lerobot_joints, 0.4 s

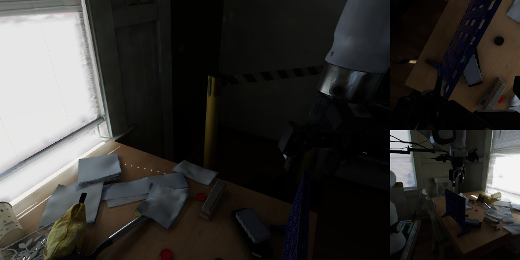R joints 0 -28 18 -146 14 122 53, 381 154 312, 3 10 -99, 68 73 9, 88. Camera 286 593 643, 59 -62 -52, -72 -69 2
{"j1.pos": 0.5, "j2.pos": -28.3, "j3.pos": 18.3, "j4.pos": -146.0, "j5.pos": 14.4, "j6.pos": 121.9, "j7.pos": 53.3, "grip.pos": 99}

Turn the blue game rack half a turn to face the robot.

{"j1.pos": -2.1, "j2.pos": -28.8, "j3.pos": 25.5, "j4.pos": -147.3, "j5.pos": 14.1, "j6.pos": 122.5, "j7.pos": 73.3, "grip.pos": 99}
